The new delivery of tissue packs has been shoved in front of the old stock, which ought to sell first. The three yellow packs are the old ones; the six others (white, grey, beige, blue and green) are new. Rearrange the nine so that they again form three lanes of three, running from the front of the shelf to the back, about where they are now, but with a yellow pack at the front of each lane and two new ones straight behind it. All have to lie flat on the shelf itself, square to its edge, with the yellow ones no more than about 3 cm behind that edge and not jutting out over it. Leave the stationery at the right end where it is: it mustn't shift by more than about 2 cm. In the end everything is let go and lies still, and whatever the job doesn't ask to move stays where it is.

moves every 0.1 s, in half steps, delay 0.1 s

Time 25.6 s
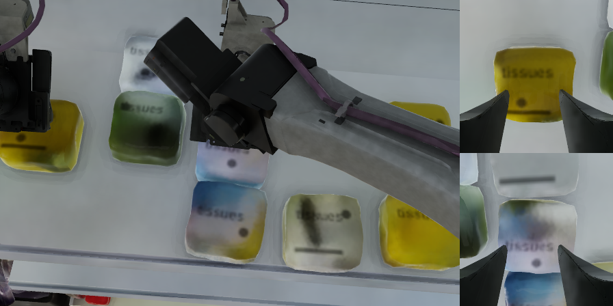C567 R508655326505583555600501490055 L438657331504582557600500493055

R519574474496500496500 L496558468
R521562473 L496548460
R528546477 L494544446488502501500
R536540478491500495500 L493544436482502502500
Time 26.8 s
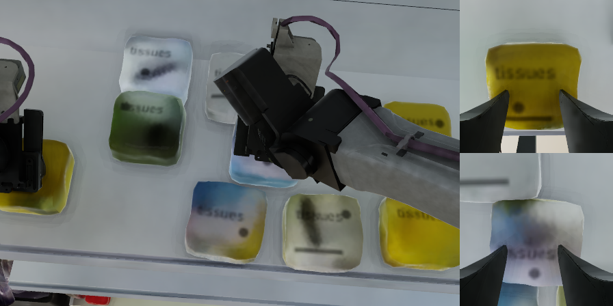C567 R525660326499580560600505495055 L437661311505584555600499492055

R599546469482488486500 L496546410470498503500
R595546469483490488500 L507544417472498503500
R591546472483490490500 L519540419474498503500
R581544473483492490500 L536538429476496503500
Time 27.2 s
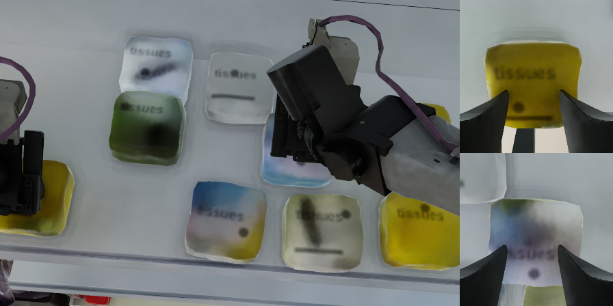C567 R537660326499580560600504497055 L439661304505586551600499491055

R565546471483492490500 L548538442478496502500
R538534480485492492500 L562538457480494502500
R525520489489494493500 L572536464480492500500
R517512494491494495500 L567536466480490498500
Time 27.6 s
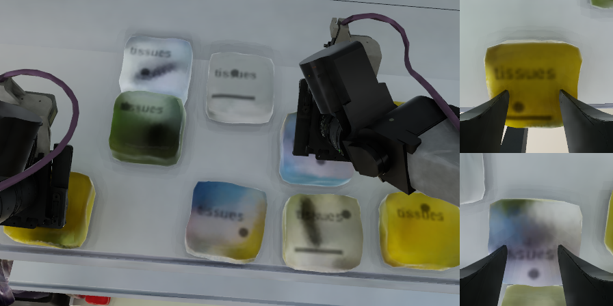C567 R541661327498581559600503498055 L449661302504586551599501489055

R510496503496496496500 L567538466480490498500
R505480508498496500500 L573538470480492498500
R499470512500496502500 L577538471480494498500
R498444514 L577538473480494498500
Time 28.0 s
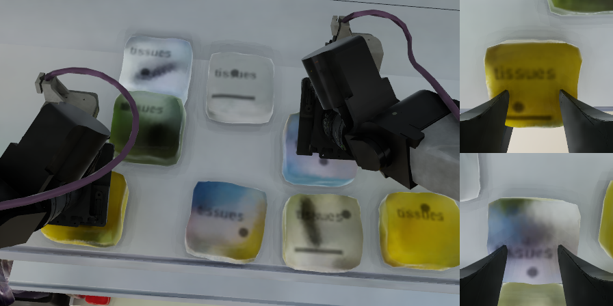C567 R542660327500582557600501498055 L460661303504586550600501491055

R495420513505496506500 L579538473480494498500
R495430513505496506500 L557538469480496500500
R495448511507496507500 L539538467480496500500
R499468508507496507500 L526538467480496500500
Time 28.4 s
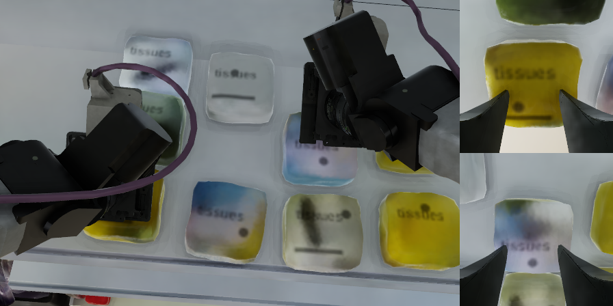C567 R542652328501583556600500499055 L472662304504587550600500493055

R500476504505496506500 L530520477482498498500
R500476504505496506500 L531506488484500498500
R500476502505496506500 L529490493487500493500
R498480502505498506500 L530474497491502491500
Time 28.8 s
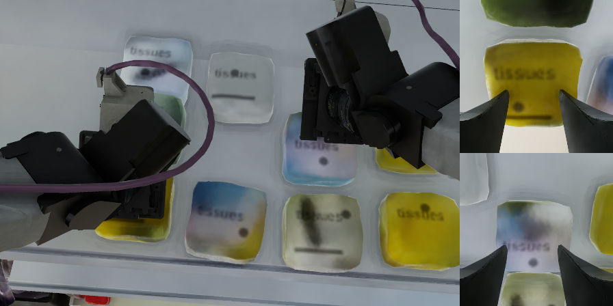C567 R542651328500582557600501499055 L476661305503588547600500494055

R498488502 L528468499495502489500
R498496502 L525460503497502490500
L521454506501500492500
L517452508503500494500
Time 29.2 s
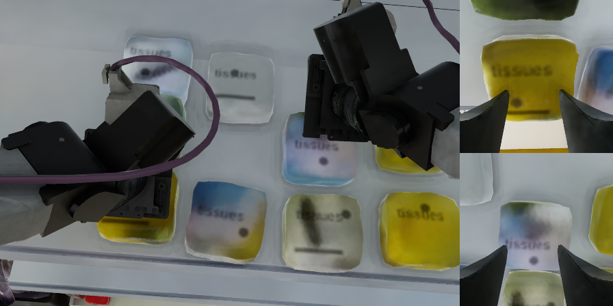C567 R542650328498582557600503500055 L478659303506590542600497492055

L515452510505498493500
L515454510505498493500
L515452510505498493500
L513452511505500493500
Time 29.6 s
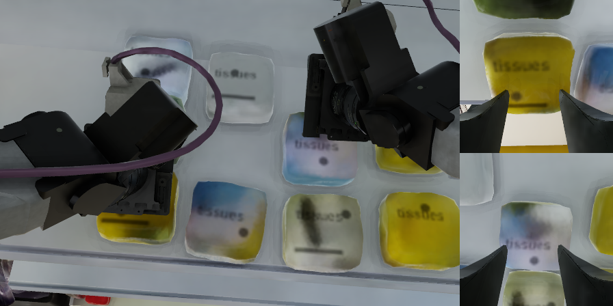C567 R542649328498582558600503500055 L478656303505591542600498493055

L513454511507500493500
L513458509507500493500
L511462509507498493500
L513464509507498491500
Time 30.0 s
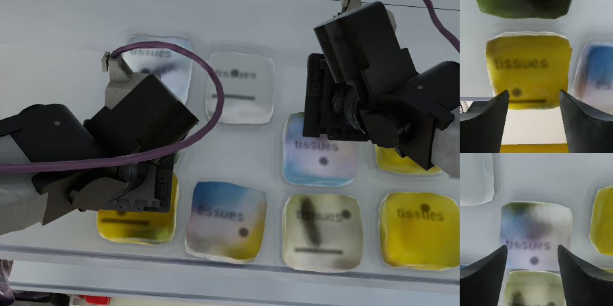C567 R542649328498582558600503500055 L478654303505591541600498493055

L513466511507500491500
L511466509507500493500
L511466509507500493500
L511466511507498493500
L509472509507500493500
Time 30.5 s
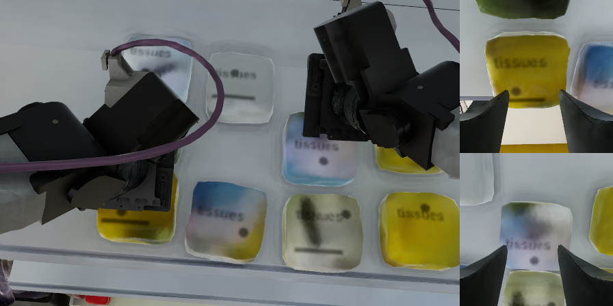C567 R542649328498582558600503500055 L479652304506590543600496493055

L505484506
L500494502
hold
hold
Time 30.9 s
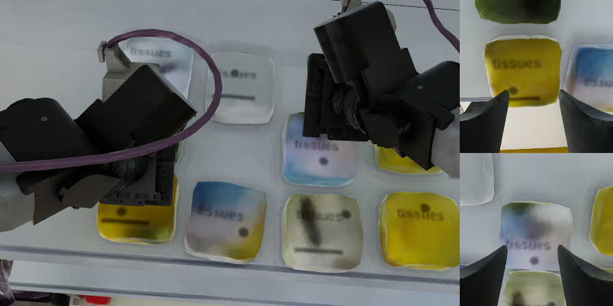C567 R542649328498582558600503500055 L480650304508589544600494493055

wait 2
R501498488498500500500
R499494474496500500500
R498490446492502499500
R495486424488504499500
R492488428490502501500
R494498426490504501500
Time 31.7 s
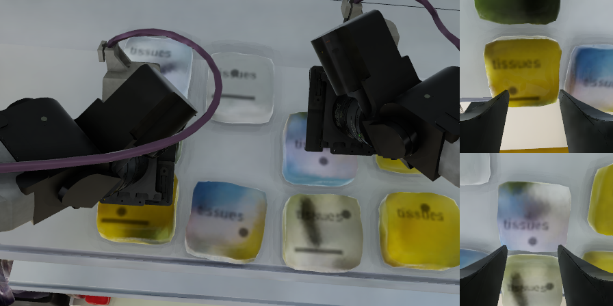C567 R542648321499585553600502500055 L480650304508589544600494493055

R497510418488506497500
R498518414485506496500
R505530419485506496500
R508534431487506495500
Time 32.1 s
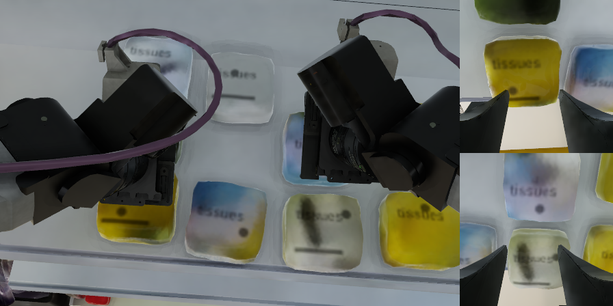C567 R539646309498587549600503499055 L480650304508589544600494493055

R511534438487506495500
R510532447489506495500
R513530452489504493500
R513528456491502493500
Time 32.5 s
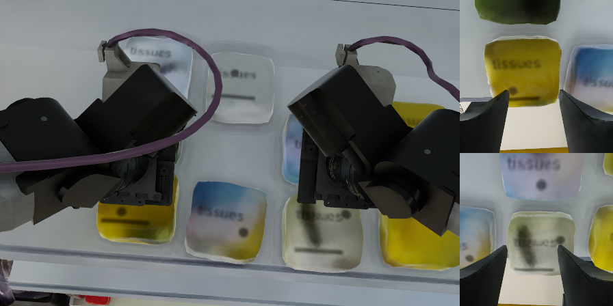C567 R539648303499589545600503497055 L480650304508589544600494493055

R514526460491502493500
R514526462493502493500
R514528464493502493500
R516528464493502493500
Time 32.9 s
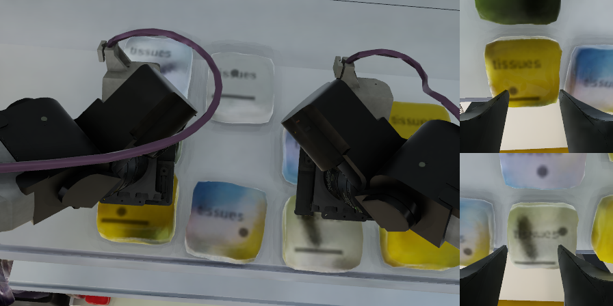C567 R538649299499590544600503496055 L480650304508589544600495493055

R517526468493502493500
R517522472493500493500
R517520476493500493500
R518520478495500492500
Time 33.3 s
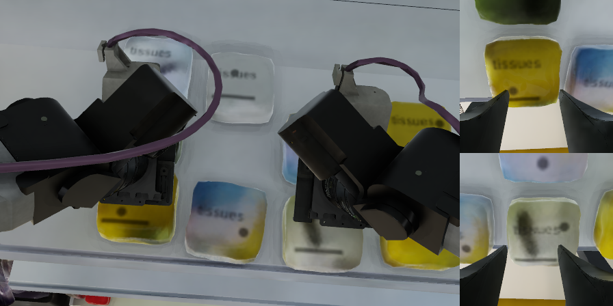C567 R538650298500590543600503495055 L480650304508589544600495493055

R518520478495500492500
R518520478495500492500
R512514485495500494500
R507508493
